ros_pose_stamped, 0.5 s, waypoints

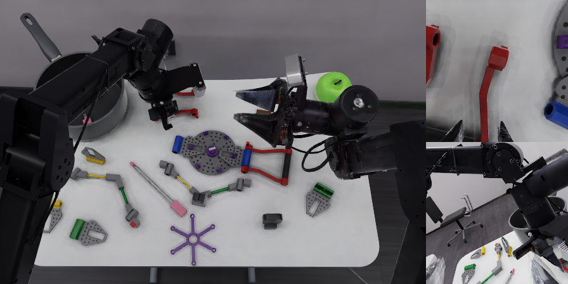R 377 -75 218, 14 99 5, 89 -10 -45, 66. L 473 71 37, 4 -25 -97, -96 -26 2, 25. Camera 19 -13 841, 42 -2 -91, 0 -100 2
right_pose: {position: {x: 0.3771, y: -0.0749, z: 0.2181}, orientation: {x: -0.611, y: -0.320, z: -0.421, w: 0.589}}
right_gripper: {position: 0.0663}
left_pose: {position: {x: 0.4733, y: 0.0711, z: 0.0368}, orientation: {x: 0.789, y: -0.601, z: 0.094, w: 0.087}}
left_gripper: {position: 0.0249}

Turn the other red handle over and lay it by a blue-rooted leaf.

right_pose: {position: {x: 0.3771, y: -0.0750, z: 0.2184}, orientation: {x: -0.611, y: -0.321, z: -0.421, w: 0.589}}
right_gripper: {position: 0.0665}
left_pose: {position: {x: 0.4734, y: 0.0641, z: 0.0225}, orientation: {x: 0.791, y: -0.596, z: 0.097, w: 0.092}}
left_gripper: {position: 0.0258}
